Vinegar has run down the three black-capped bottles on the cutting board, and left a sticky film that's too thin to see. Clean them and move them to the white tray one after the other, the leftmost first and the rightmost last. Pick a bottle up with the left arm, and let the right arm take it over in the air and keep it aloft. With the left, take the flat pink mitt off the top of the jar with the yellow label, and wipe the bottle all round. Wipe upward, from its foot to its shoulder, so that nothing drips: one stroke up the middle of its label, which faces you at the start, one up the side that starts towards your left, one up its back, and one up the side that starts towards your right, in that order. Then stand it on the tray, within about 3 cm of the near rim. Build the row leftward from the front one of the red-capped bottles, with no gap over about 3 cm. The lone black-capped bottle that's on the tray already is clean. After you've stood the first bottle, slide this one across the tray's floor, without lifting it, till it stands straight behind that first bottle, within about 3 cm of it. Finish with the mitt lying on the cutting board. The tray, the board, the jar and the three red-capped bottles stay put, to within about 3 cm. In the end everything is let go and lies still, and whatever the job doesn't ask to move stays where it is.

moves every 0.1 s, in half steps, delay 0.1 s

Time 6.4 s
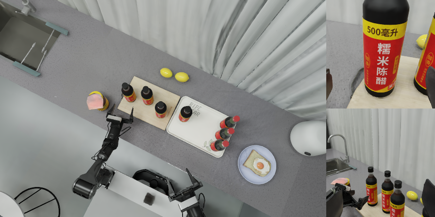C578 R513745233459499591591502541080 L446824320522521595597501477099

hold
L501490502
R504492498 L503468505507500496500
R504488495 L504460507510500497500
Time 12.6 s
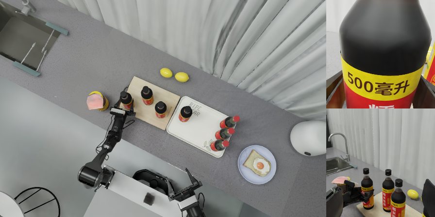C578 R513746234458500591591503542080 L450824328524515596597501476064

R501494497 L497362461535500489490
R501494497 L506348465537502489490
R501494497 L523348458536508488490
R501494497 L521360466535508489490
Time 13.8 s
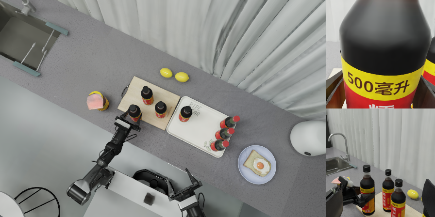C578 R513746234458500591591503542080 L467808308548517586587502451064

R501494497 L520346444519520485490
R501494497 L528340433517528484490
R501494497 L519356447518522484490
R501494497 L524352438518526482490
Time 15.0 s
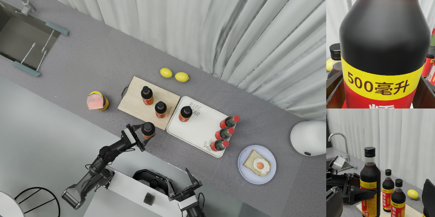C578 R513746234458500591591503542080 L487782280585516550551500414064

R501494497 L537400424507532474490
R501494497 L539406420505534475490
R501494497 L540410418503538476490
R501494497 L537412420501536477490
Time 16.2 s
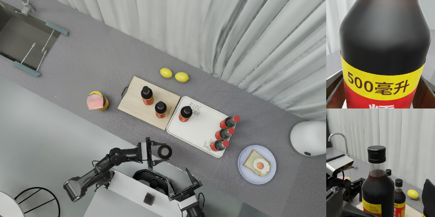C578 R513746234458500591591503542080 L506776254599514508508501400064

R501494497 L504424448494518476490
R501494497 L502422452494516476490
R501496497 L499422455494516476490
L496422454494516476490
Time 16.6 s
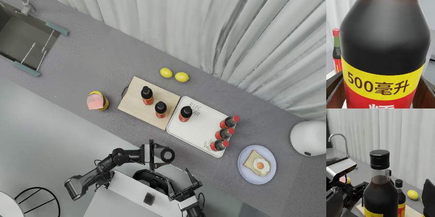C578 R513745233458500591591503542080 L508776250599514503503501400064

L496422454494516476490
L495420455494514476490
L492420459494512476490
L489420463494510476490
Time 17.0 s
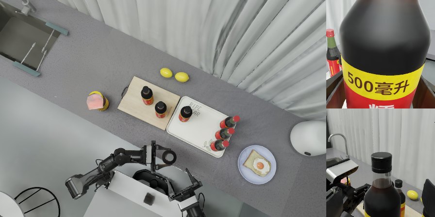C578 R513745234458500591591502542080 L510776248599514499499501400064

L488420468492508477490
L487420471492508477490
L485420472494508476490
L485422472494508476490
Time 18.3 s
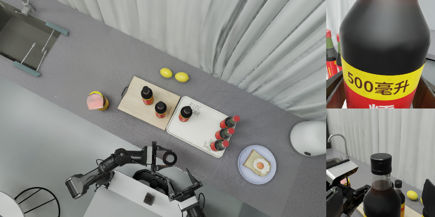C578 R513745233459499591591502541080 L510777248599516499498503400064

L499486494
L495458487493502488490
L492432481493502479490
L491422478492504477490
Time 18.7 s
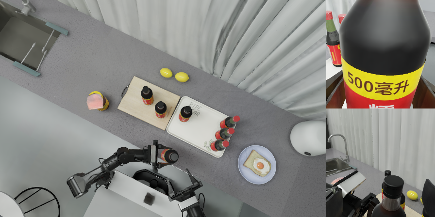C578 R513745233459499591591502541080 L511786250597525500499504400064

L491420478494504476490
L490420476494504476490
L490420476492504477490
L491420478492504477490
L490420476492504477490
L490420476494504476490
L490420476494504476490
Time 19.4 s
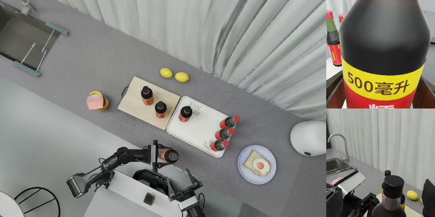C578 R513745233459499591591502541080 L511786251597525500499504400064

L490420476494504476490
L490420476494504476490
L490420476494504476490
L491420478494504476490
L491428478493504479490
L490444481493504483490
L492458484493504486490
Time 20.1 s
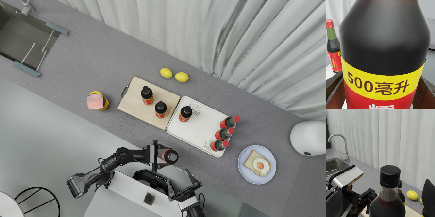C578 R513745233459499591591502541080 L511781250598520500499504400064

L494464485493504488490
L494466485493502488490
L493468486494502489490
L493468486494502489490
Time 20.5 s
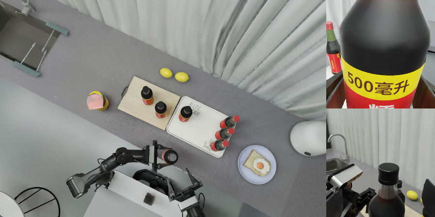C578 R513745233459499591591502541080 L511780249598519500499503400064

L493468486494502489490
L493468486496502488490
L493468486496502488490
L493468488494502489490
L495470487494502489490
L495470487494502489490
R492496527504500503500 L492452481492504484490
R482492552510500506500 L492434477489506479490
R475490568508500507490 L491434478491504478490
R472492571505500504490 L490438481494504480490
R474498566501500502485 L490450481493504483490
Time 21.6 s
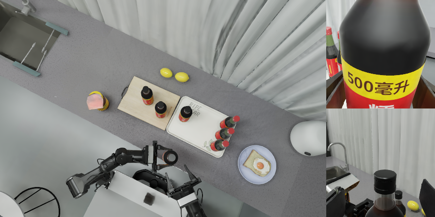C578 R511743242459493591591503541071 L511777248599515499498501400064

R478498552501500502489 L493458479491504487490
R484494533501498502495 L493462483493504488490
R489494522 L492462489498502488490
R495496512502500499500 L491462487495502487490
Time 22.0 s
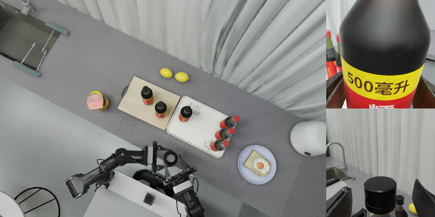C578 R508743249459493591591503541060 L511776248599515498498501400064

R498498505 L493462483492504489490
R497498499501498502460 L493462486493502488490
R495498498499498503460 L491462491496502488490
R497490495502498504460 L493470488494504489490
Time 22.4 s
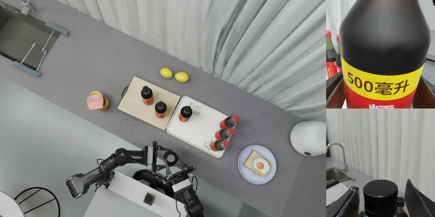C578 R507743250459493591591503541031 L511776248599514498498501400064

R503484492505500504470 L496476484491504491490
R510460481513500507470 L500496487492506497490
R515436469521500509470 L503516489493506504490
R517428464523502510490 L505522488494506505490
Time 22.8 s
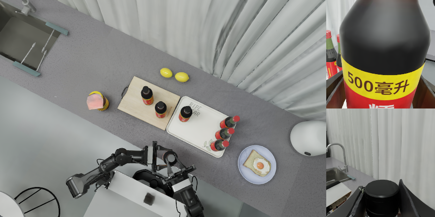C578 R507742250459493591591503541030 L511776248599514498498501400064

R518418457525500514490 L508528489492508506490
R518420457526500516490 L503526489492508506536
R516420458526500516490 L499526489492508506536
R527424456525504514490 L475524491490508507529
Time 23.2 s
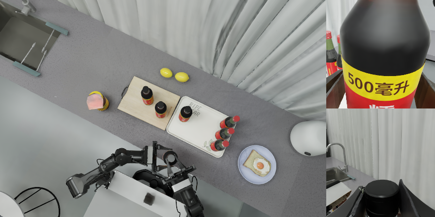C578 R507743250459493591591503541030 L511775248599513499499502400090

R538426457524508512490 L452524491489508508509
R565432452524516508490 L437524492484506508500
R591434445524524503490 L435526496480504508500
R608424439526532502490 L447526507471494506500
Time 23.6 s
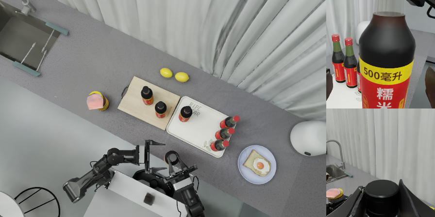C578 R513746251465497593593503536030 L500771250599511503502503400098

R611416437529534503490 L459526517462486502500
R580412442529526507490 L481532515465490503500
R576404447531526507490 L485536524464484501474
R580398454531528507490 L483536532463478499474
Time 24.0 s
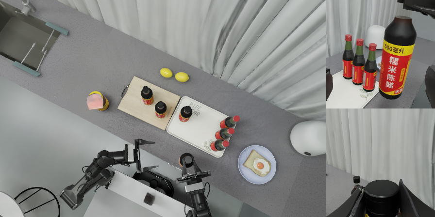C578 R527745249480499598598500520030 L492768252599507512513493401086

R566396454531522507490 L491540530466482500487
R567382456532524501490 L490544532466482500500
R570376461532528501490 L488548538466480500500
R560386464532524501490 L492550536467482502500
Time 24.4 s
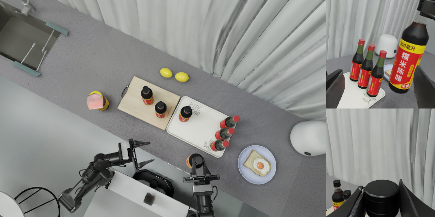C578 R538739249495498600600501505030 L487766256596502526526480406073

R564386466530526498490 L490554541469480501500
R569386468528528497490 L488558545468476499500
R559392467528524497490 L491560543470480500500
R560388464529526496490 L490564546470478498500
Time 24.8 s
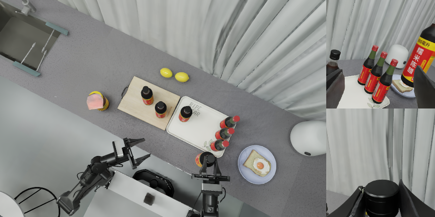C578 R549733251510498599599501490030 L482766261592498540538469413073

R565386464529530494490 L489568549470476498500
R556390461529526494490 L492568545472478499500
R562390458530528493490 L491570548474478498500
R566388458531530490490 L489574553476476497500
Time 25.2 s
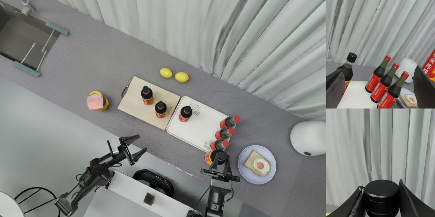C578 R560727253525498597597501475030 L478767266585495553546458422073

R555394458531526490490 L492574549477478499500
R531406452528518490490 L488580554479474495500
R509418448528508490490 L482584561479470491500
R497424443527504490490 L475590568482466487500
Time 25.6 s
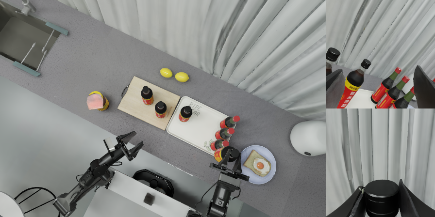C578 R568723256535497594594500465030 L473771273575491566552446433073

R493422440528502490490 L470592568483466484500
R492422441528502490490 L466594565484466482500
R492420441530502489490 L466596563484468479500
R492420441530500489490 L462596561483472480500
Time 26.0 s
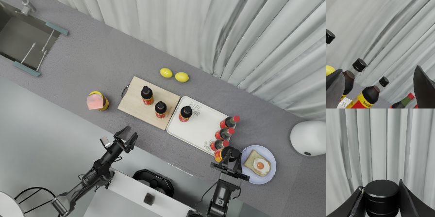C578 R568723255536498593593501464030 L464779283556483581552431449073

R492420441530500489490 L462596556484476483500
R490420442530500489490 L478584543488484495500
R490420442530500489490 L477584542486484496500
R490420442529500487490 L469588544484482495500
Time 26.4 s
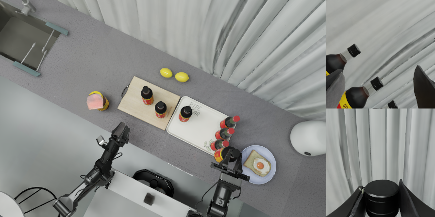C578 R569723255536498593593501464030 L456783288543478588545421458073

R490420442529500487490 L472586542483486498500
R490420442529500487490 L469590544480486497500
R488420443530500489490 L464594544478484496500
R488420443530500489490 L470590541478486498500
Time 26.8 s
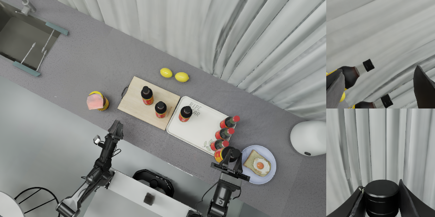C578 R569723255536498593593501464030 L446789294528478594537413469073

R488420443530500489490 L462590540478484496500
R488420443529500487490 L455592539477482494500
R488420443529500487490 L462588536478484496500
R488420443529500487490 L457590534477484494500
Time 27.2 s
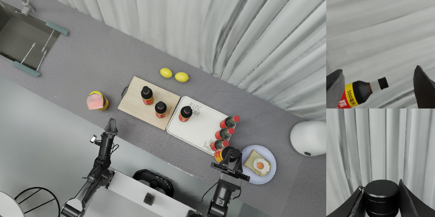C578 R569723255536498593593501464030 L436795299515482597529407479073

R488420443529500487490 L448592534476482492500
R488420443529500487490 L454588529477484494500
R489424445527500488490 L454586524476484492500
R491438453524500490490 L453584522476484492500
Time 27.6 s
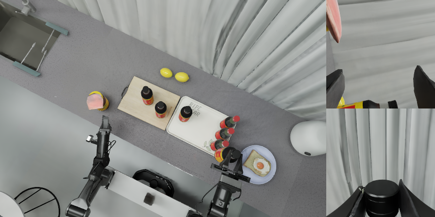C578 R568719252535492593594502465030 L427800302502487599519403487073

R495460469515500494490 L453584522476484492500
R498480488507500496490 L471576518478492498500
R500492500 L478574514479494500500
R502496504 L481574512479496500500
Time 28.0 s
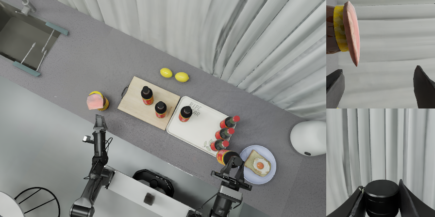C578 R567713248535485592594501465030 L418804304491491599510401492073

R502496504 L484574513478496500500
R503498505 L488572511479496502500
R503498505 L492570511480498504500
R501500506 L491570509480498504500
